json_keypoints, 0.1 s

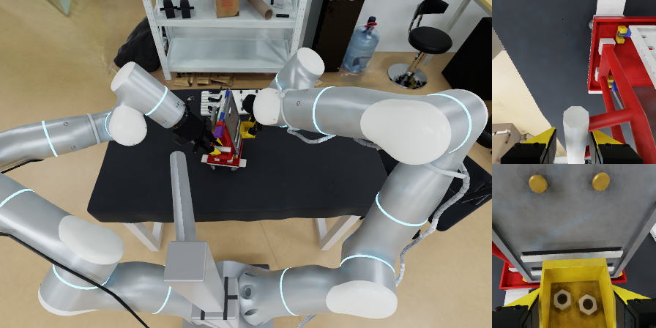R 576 -64 159, 6 47 -88, 99 -13 0, 56. L 445 48 202, -8 -64 -77, 99 -12 0, 28. Camera -115 -42 965, 55 -1 -84, 1 -100 2
{"right": {"points": [568.4, -120.1, 264.7, 538.1, -59.2, 158.8, 613.2, -68.8, 158.9]}, "left": {"points": [454.4, 124.5, 294.1, 469.0, 45.2, 202.1, 421.2, 51.1, 202.0]}}

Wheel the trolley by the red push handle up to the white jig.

{"right": {"points": [568.3, -120.1, 264.6, 558.6, -61.8, 158.7, 592.6, -66.1, 158.8]}, "left": {"points": [455.5, 122.4, 291.8, 463.5, 43.7, 199.9, 428.7, 48.0, 199.9]}}
